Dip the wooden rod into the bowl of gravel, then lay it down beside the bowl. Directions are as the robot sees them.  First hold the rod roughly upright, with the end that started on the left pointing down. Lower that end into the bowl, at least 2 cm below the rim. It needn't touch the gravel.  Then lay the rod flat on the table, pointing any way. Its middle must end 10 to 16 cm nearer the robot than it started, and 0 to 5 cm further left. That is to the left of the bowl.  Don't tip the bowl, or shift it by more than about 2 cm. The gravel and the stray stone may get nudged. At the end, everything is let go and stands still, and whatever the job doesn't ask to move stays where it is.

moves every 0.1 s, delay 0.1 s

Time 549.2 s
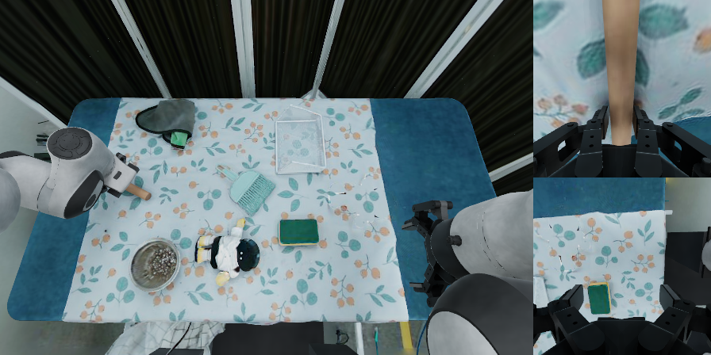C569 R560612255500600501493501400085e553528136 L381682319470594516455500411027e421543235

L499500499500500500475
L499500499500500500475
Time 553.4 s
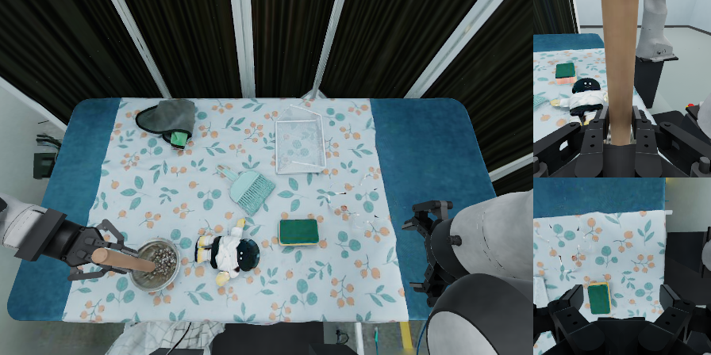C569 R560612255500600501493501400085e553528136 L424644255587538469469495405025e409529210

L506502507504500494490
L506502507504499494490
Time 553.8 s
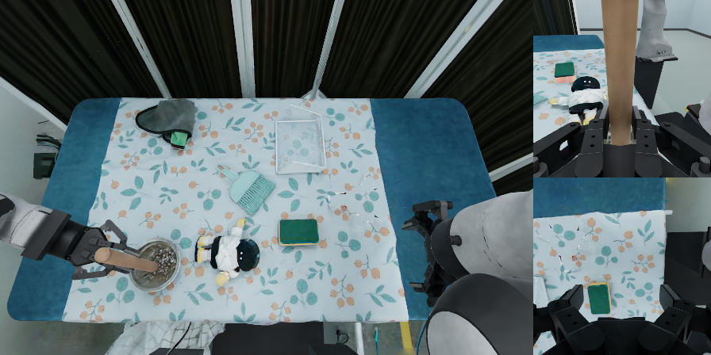C569 R560612255500600501493501400085e553528136 L424647255588537469468495405025e407530212

L506501506505499495490
L507502506505499495490
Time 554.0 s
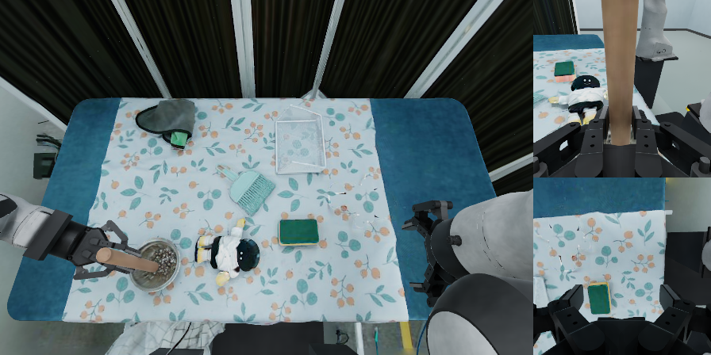C569 R560612255500600501493501400085e553528136 L424648255588536469468495405025e407531213

L507500506504499495490
L507497507504499495490
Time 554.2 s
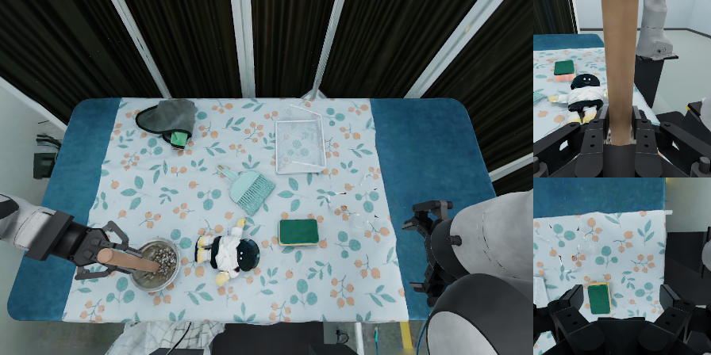C569 R560612255500600501493501400085e553528136 L424649255588536469468495405025e406531214

L507495507505499495490
L507494507505499495490
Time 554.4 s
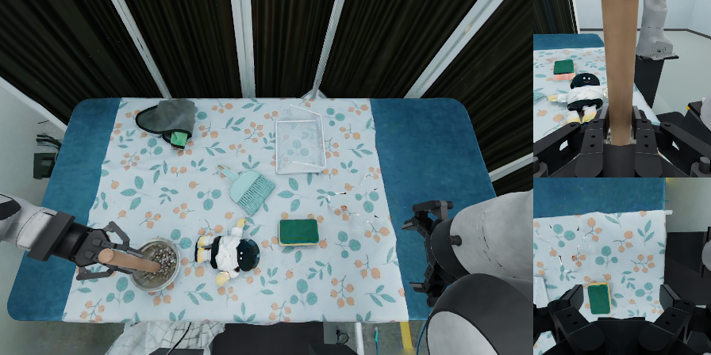C569 R560612255500600501493501400085e553528136 L424650255588536469468495405025e406532214

L507493507505499495490
L507493506505499496490
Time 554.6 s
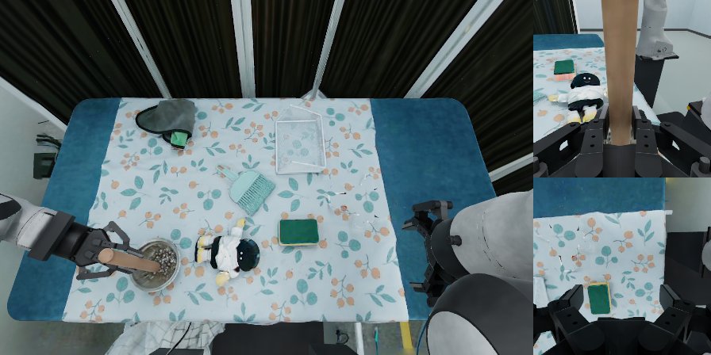C569 R560612255500600501493501400085e553528136 L424650255588536469468495405025e406532214

L507493506504499496490
L507493506504499496490
L507493506504499495490
L507493506504499495490
L507493506504499495490
L507493506504499495490
L507493506504499495490
L506493505504500496490
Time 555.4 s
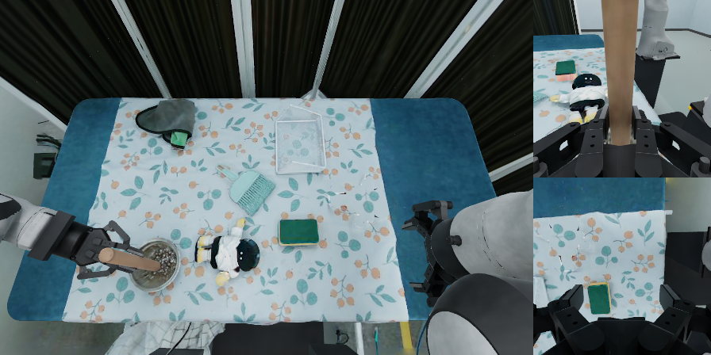C569 R560612255500600501493501400085e553528136 L424650256588536470469497405025e406532214

L505494502502501497490
L504495501
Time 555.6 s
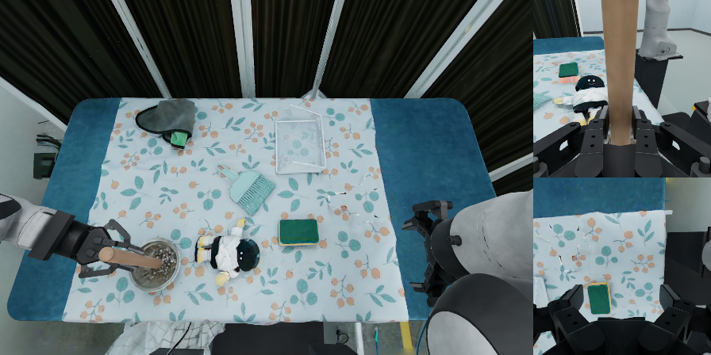C569 R560612255500600501493501400085e553528136 L425650257589535471469499405025e406532214

L503495500
L502495500
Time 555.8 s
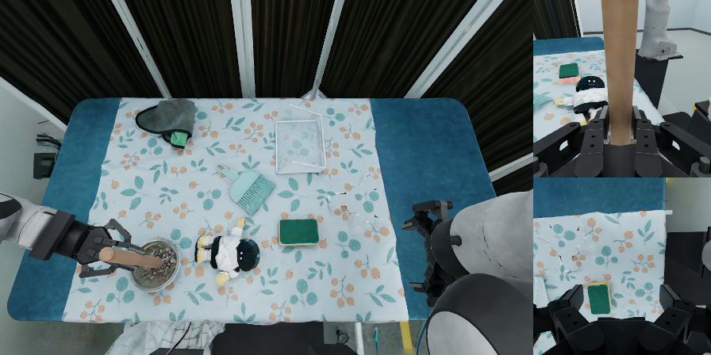C569 R560612255500600501493501400085e553528136 L425650257589535471469499405025e406532214

L502495500
L502495500
L502496499
L502496499
L502497500
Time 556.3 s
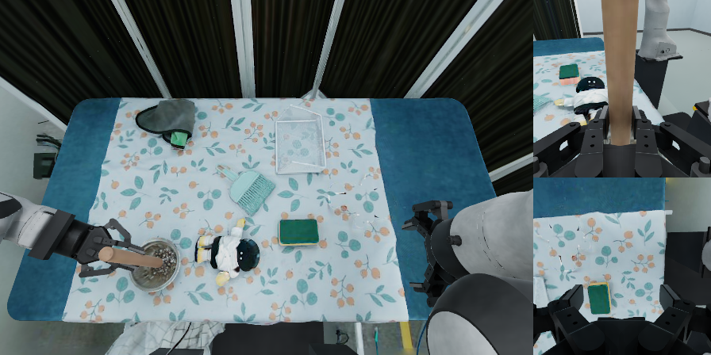C569 R560612255500600501493501400085e553528136 L425649257589535471469499405025e406532214

L502497500
L502497500
L502491500
L502485500
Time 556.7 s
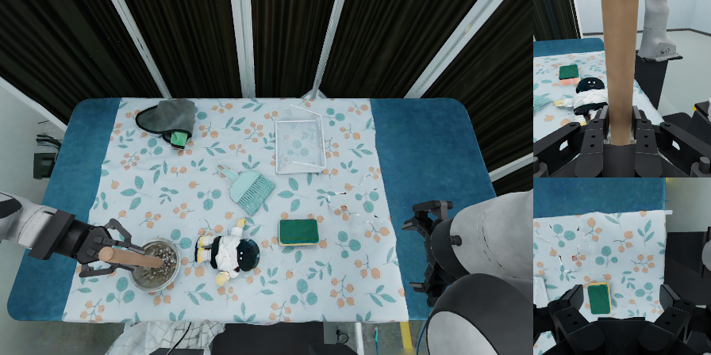C569 R560612255500600501493501400085e553528136 L425649257589535470469499405025e406532214

L501472500501500503490
L500460500502499507490
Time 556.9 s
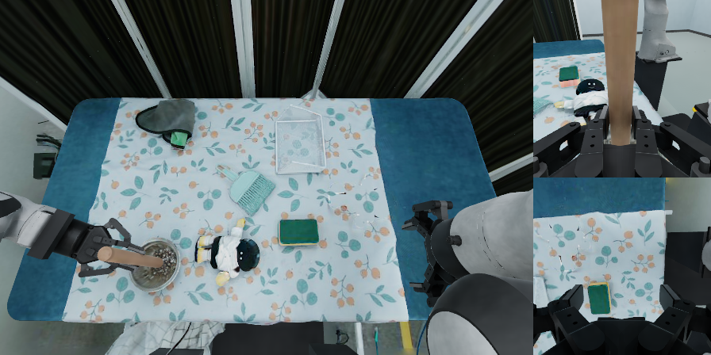C569 R560612255500600501493501400085e553528136 L425648257589534470468500405025e406532214

L496454501504498515490
L492451501505498522490
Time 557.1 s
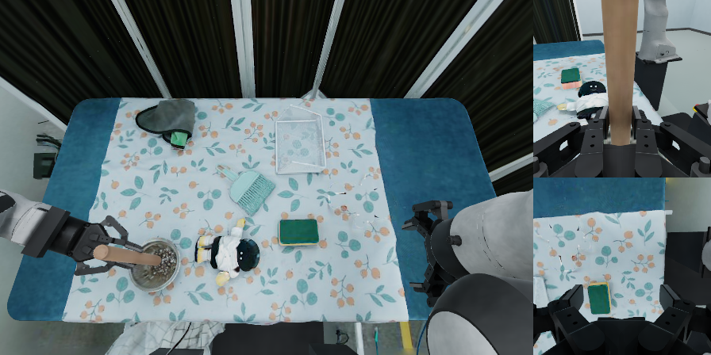C569 R560612255500600501493501400085e553528136 L425644258589536471468501405025e408530211

L487462502505498527490
L482476501505498531490
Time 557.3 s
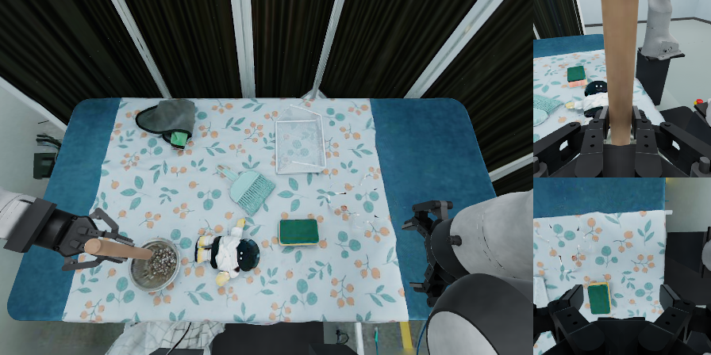C569 R560612255500600501493501400085e553528136 L423637261586544473470501405025e412526205

L474492505505498532490
L468502509505497532490
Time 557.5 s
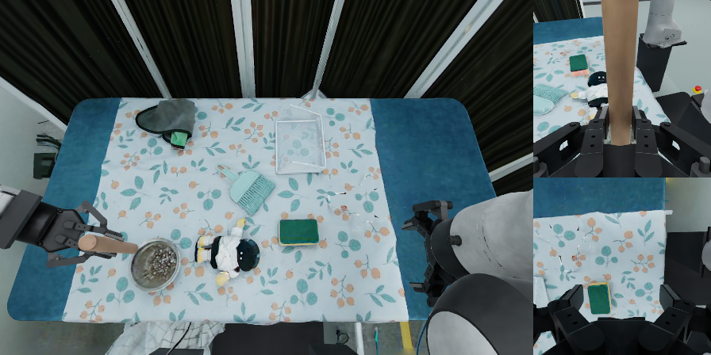C569 R560612255500600501493501400085e553528136 L419633263579556476470501405025e416523199

L463510512505497531490
L461514514505497530490
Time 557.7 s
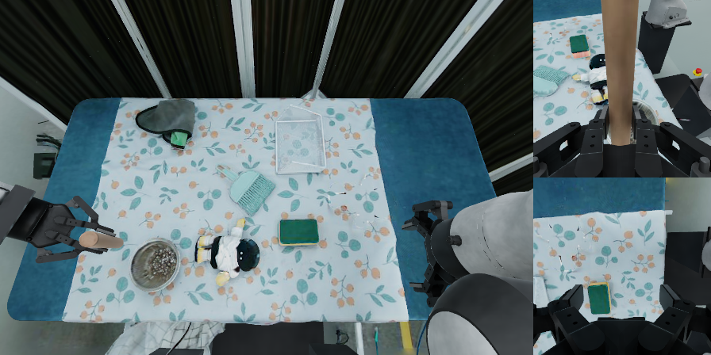C569 R560612255500600501493501400085e553528136 L414633265571568479472500404025e419522195

L472511509503498523490
L472513510503498522490
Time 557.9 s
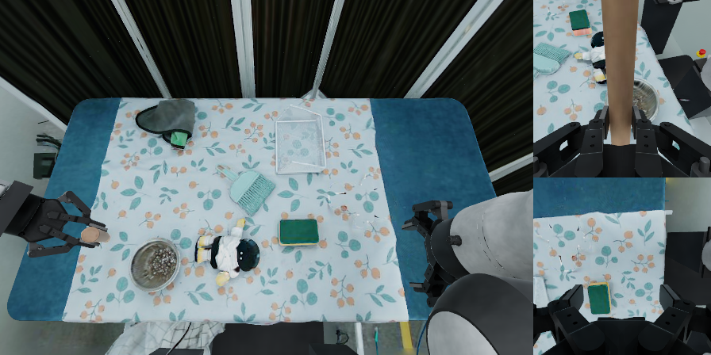C569 R560612255500600501493501400085e553528136 L408635269562577482473499404025e420521193

L469515512504498523490
L473513509504498520490
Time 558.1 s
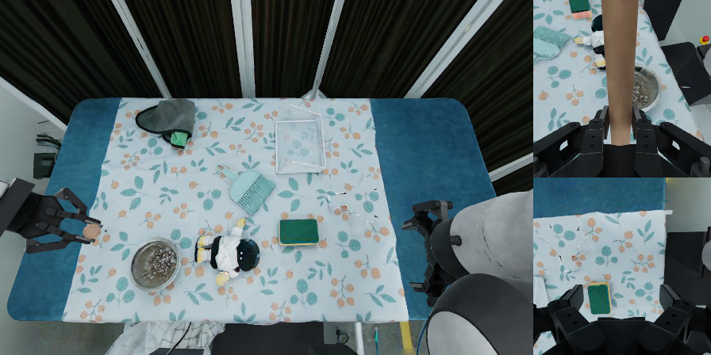C569 R560612255500600501493501400085e553528136 L404637271555582484474499404025e421521193

L472515511504498521490
L470518512504498523490
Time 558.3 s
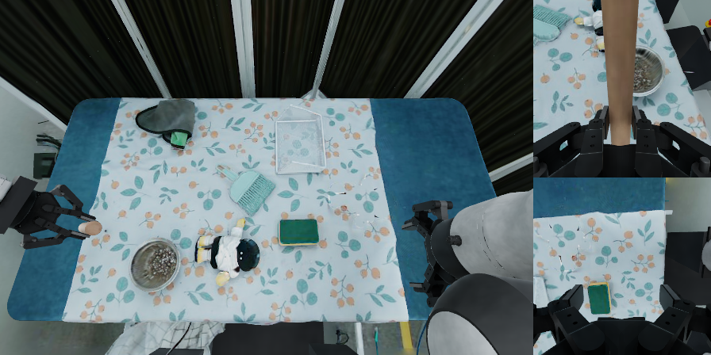C569 R560612255500600501493501400085e553528136 L399639273547587486474499403025e421521193

L473517511503498521490
L473521512503498521490
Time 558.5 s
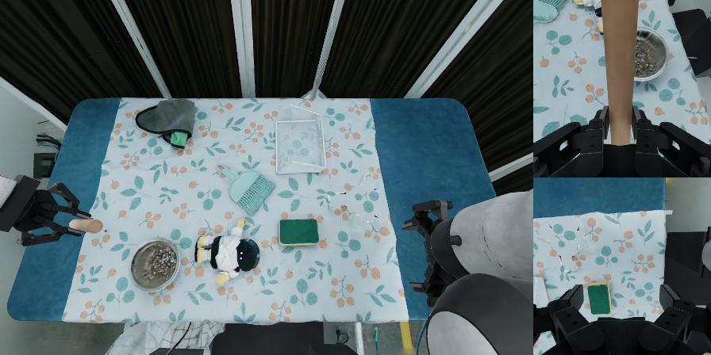C569 R560612255500600501493501400085e553528136 L394641276538592489475499403025e421521193

L470525514504498522490
L473525513504498520490
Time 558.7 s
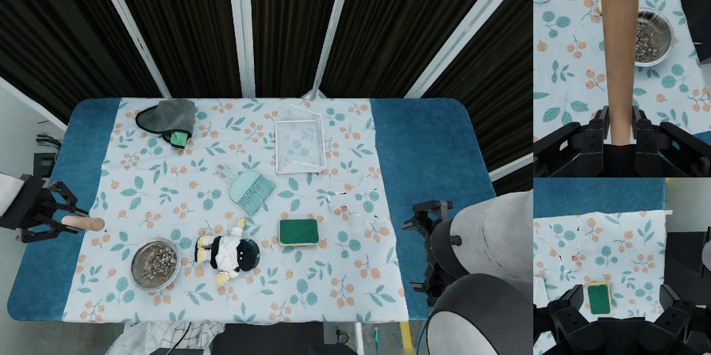C569 R560612255500600501493501400085e553528136 L390644278530595491476498403025e421521194

L474529514504498521490
L474532515505498522490
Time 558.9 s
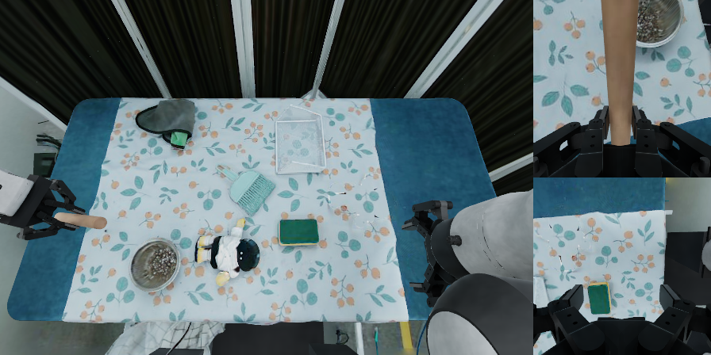C569 R560612255500600501493501400085e553528136 L385648280521598493477498403025e420522196

L479528513504498520490
L481532512505498521490
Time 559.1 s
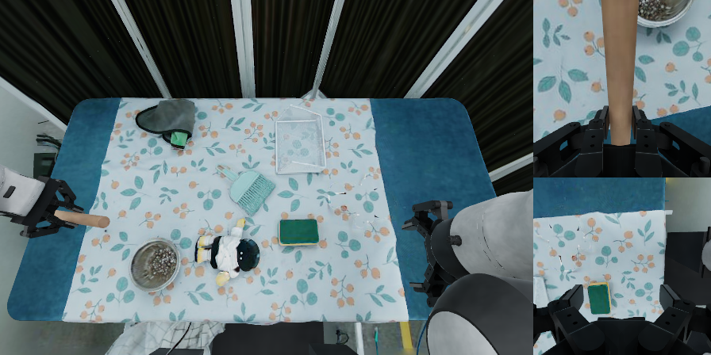C569 R560612255500600501493501400085e553528136 L381652282511599495478497403025e419523198

L481535513506498523490
L487528510506498519490
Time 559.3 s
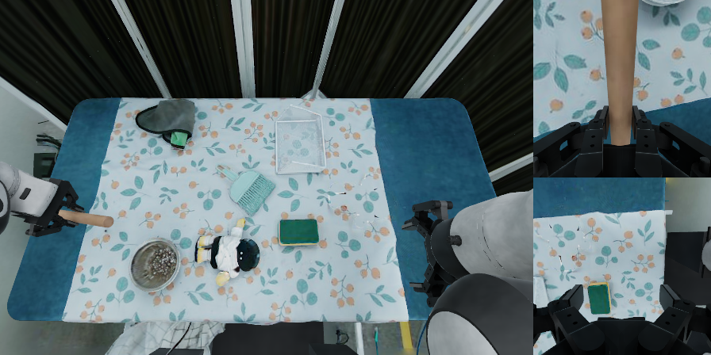C569 R560612255500600501493501400085e553528136 L378657284501600496478497402025e418524201

L490532510507498519490
L491533509507498520490
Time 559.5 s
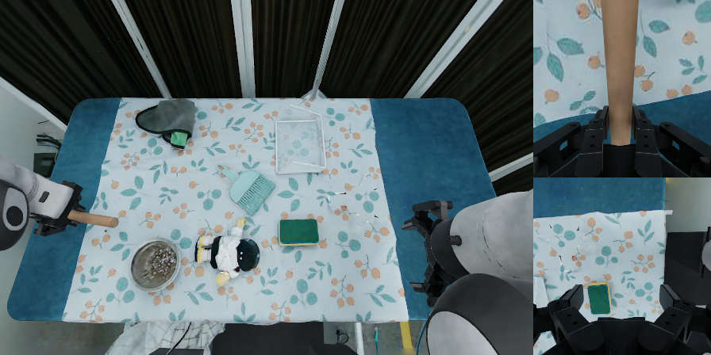C569 R560612255500600501493501400085e553528136 L375662285491600498479496402025e416525204

L493526508507498517490
L499526507507498513490
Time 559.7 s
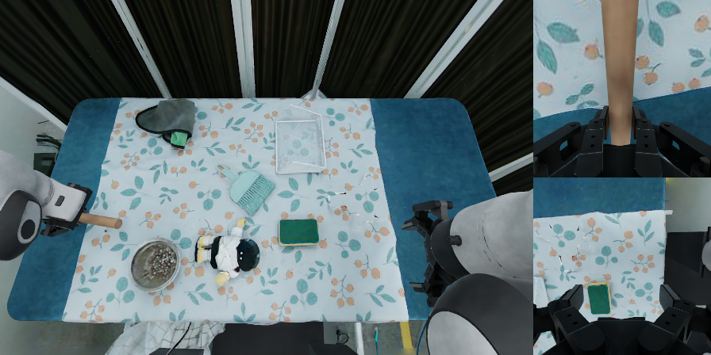C569 R560612255500600501493501400085e553528136 L373667286480598500480496402025e415526208

L501524507506499510490
L501522506506499509490
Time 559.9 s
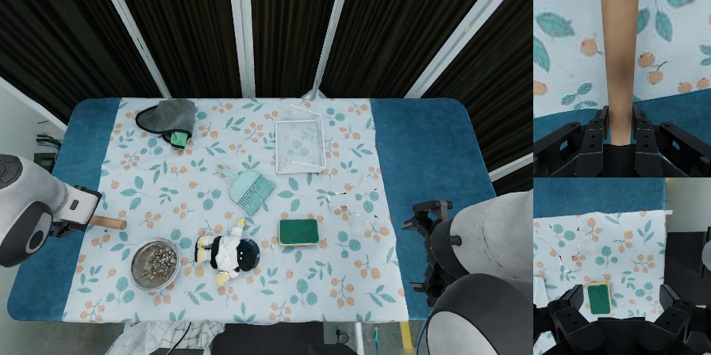C569 R560612255500600501493501400085e553528136 L372671286474597501481496402025e414528211

L502517506505499507490
L502514508505499504490
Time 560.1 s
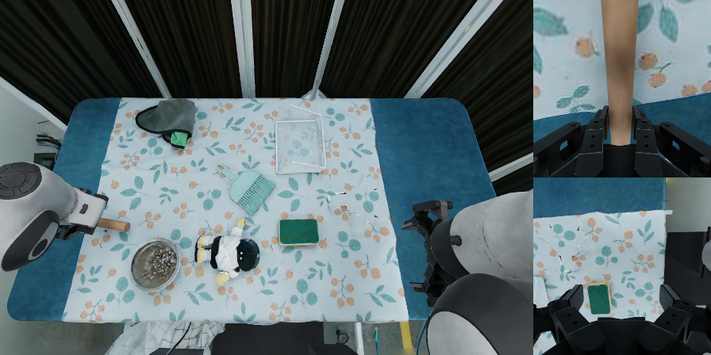C569 R560612255500600501493501400085e553528136 L372675285470595502482497402025e414530214

L502511509504500502490
L501510509504500501490
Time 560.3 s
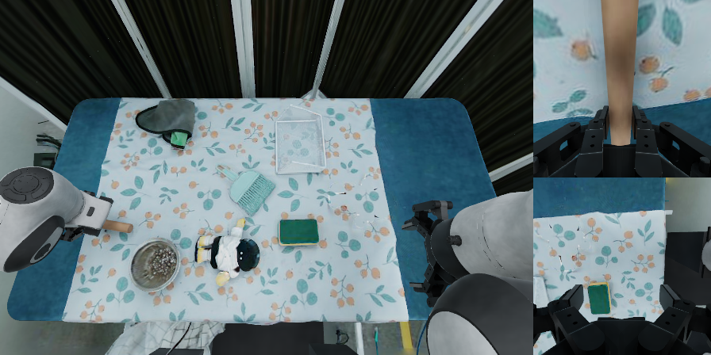C569 R560612255500600501493501400085e553528136 L372677285468595503482497402025e414531216

L501509509504500501490
L502509508504500501490
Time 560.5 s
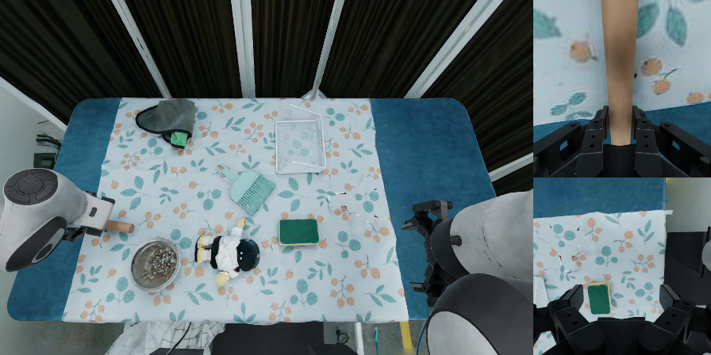C569 R560612255500600501493501400085e553528136 L372679285467594503482497402025e414532218

L503508508504501501490
L503508508504501500490
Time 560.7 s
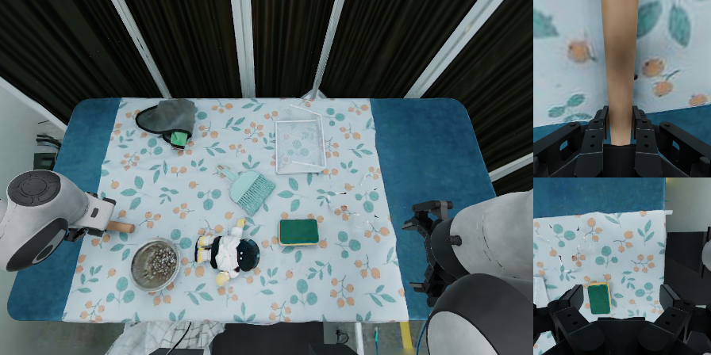C569 R560612255500600501493501400085e553528136 L371680286467594503483497402025e413532219

L503505508503501500490
L503502508503500500490
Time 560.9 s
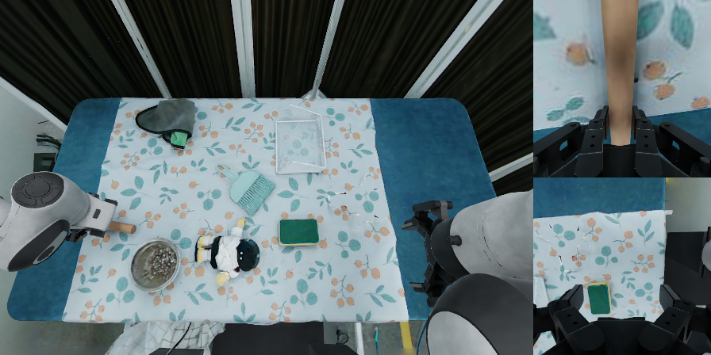C569 R560612255500600501493501400085e553528136 L372682286467594503482497402025e413533220

L503500508503500500490
L503500507503500500490
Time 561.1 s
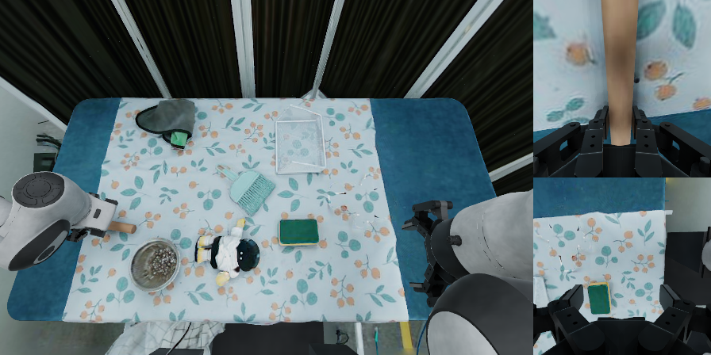C569 R560612255500600501493501400085e553528136 L371682286467594503482497402025e413533221

L504500507503500500490
L504500506503500500490
L504500506503500500490
L504500506503500500490
L504500506503500500490
L504500506503500500490
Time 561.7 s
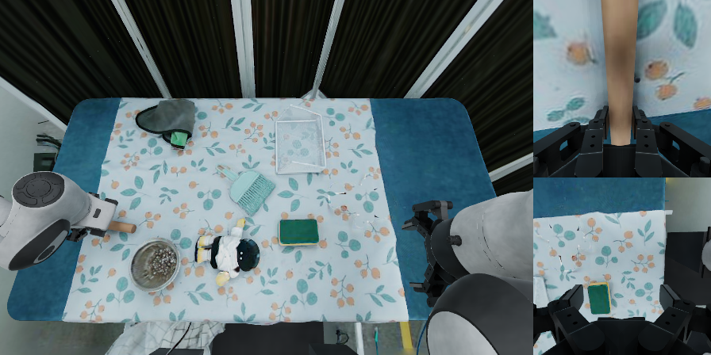C569 R560612255500600501493501400085e553528136 L371682286467594504482497402025e413534221

L504500506
L503500504
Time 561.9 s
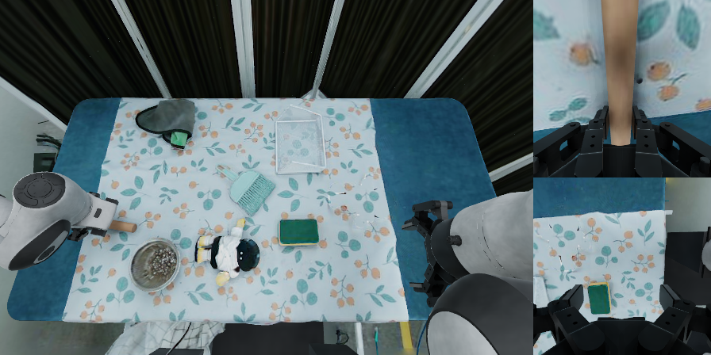C569 R560612255500600501493501400085e553528136 L372682287466594505482499402025e413534221

L501500503
hold
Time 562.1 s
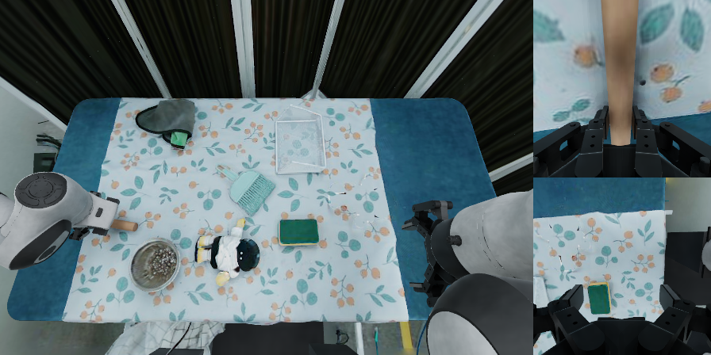C569 R560612255500600501493501400085e553528136 L372682287466594505482499402025e414534221

hold
hold
L500500500501501500520
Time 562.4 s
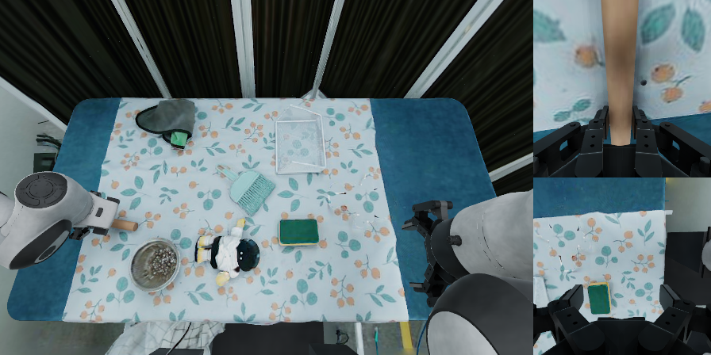C569 R560612255500600501493501400085e553528136 L372682287466594505482499402025e414534221

L500500500501501500520
L500500500500500500520
